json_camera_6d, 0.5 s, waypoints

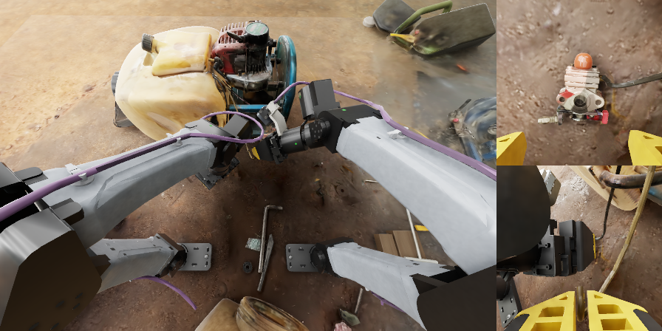R 23 -42 448, -80 15 58, 48 -43 76, 4. L -100 19 530, -21 22 95, 68 -66 31, 67. Camera 557, 0 -39 -92
{"right": {"position": [0.023, -0.042, 0.448], "rotation": [-0.371, -0.888, -0.273, 0.476, -0.434, 0.765], "gripper": 0.004}, "left": {"position": [-0.100, 0.019, 0.530], "rotation": [-0.700, -0.714, 0.011, 0.682, -0.663, 0.308], "gripper": 0.067}}

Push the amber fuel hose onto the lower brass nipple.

{"right": {"position": [0.023, -0.042, 0.448], "rotation": [-0.371, -0.888, -0.273, 0.476, -0.434, 0.765], "gripper": 0.000}, "left": {"position": [-0.100, 0.025, 0.562], "rotation": [-0.640, -0.767, 0.038, 0.745, -0.608, 0.274], "gripper": 0.067}}
